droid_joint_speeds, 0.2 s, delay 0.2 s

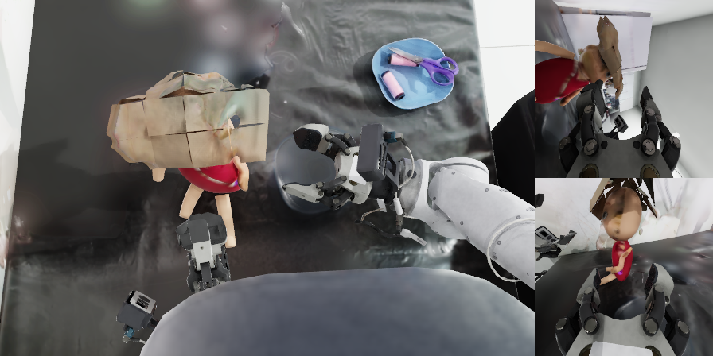R joints -28 -61 -8 -51 -45 -40 -54, 472 -22 124, 22 97 11, 97 -21 -9, 79. L joints 91 -78 -38 -93 21 -24 71, 360 100 205, 91 18 37, -37 -3 93, 60. Camera 150 20 986, 32 -1 -95, -2 -100 0

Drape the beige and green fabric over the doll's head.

done
